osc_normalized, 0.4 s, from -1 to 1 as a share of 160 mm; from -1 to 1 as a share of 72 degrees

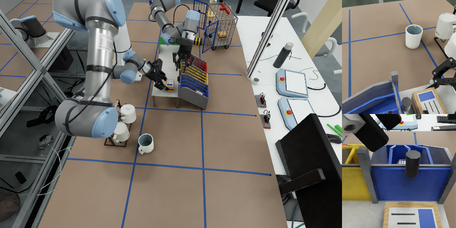R 360 -330 172, 71 -1 -71, -1 -100 0, 67. L 437 -300 278, -18 -61 -77, -96 27 0, 45. Camera 436 -1135 1007, -4 57 -82, 100 7 0

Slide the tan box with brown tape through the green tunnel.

[0.002, -0.003, -0.001, 0.000, 0.000, 0.000, -1.00, -0.007, -0.026, -0.029, 0.000, 0.000, 0.000, -0.03]
